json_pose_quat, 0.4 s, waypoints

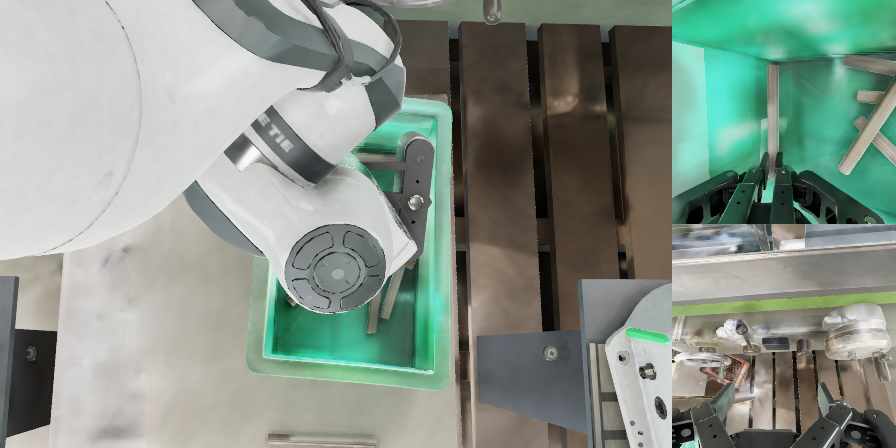R 346 -493 467, 49 2 -87, -4 -100 -4, 89. L 218 -37 59, 47 -2 -88, -88 5 -48, 11. Camera 1 -7 809, 18 -5 -98, 0 -100 5
{"right": {"position": [0.346, -0.493, 0.467], "rotation": [0.016, -0.967, 0.025, -0.254], "gripper": 0.089}, "left": {"position": [0.218, -0.037, 0.059], "rotation": [0.169, -0.667, 0.703, -0.178], "gripper": 0.011}}

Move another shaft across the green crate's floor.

{"left": {"position": [0.212, -0.049, 0.040], "rotation": [0.168, -0.668, 0.703, -0.177], "gripper": 0.000}}
